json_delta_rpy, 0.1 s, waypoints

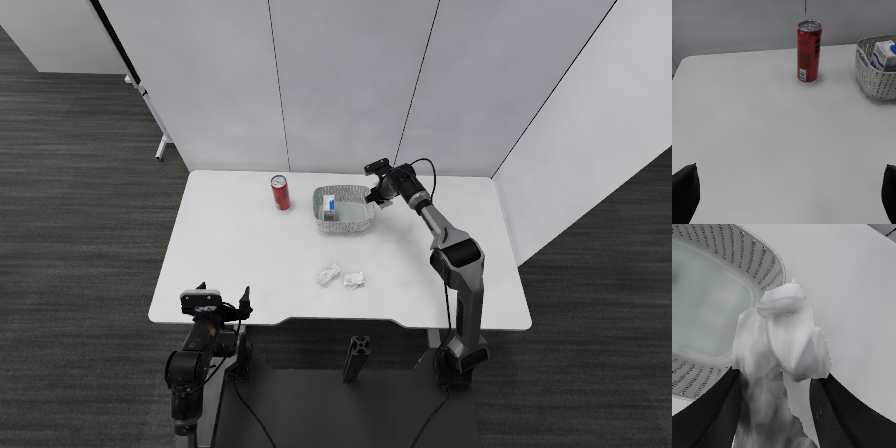R 479 -104 169, 38 10 -92, 48 -87 11, 36. L 109 301 261, 88 -2 -48, -4 -100 -4, 100. Camera -167 36 1069, 51 0 -86, 4 -100 2

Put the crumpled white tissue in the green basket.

{"right": {"position": {"x": 13.1, "y": 41.9, "z": 6.5}, "rotation": {"roll": -1.2, "pitch": -2.3, "yaw": 11.1}, "grip": 0.32}, "left": {"position": {"x": 0.1, "y": -0.1, "z": 0.1}}}
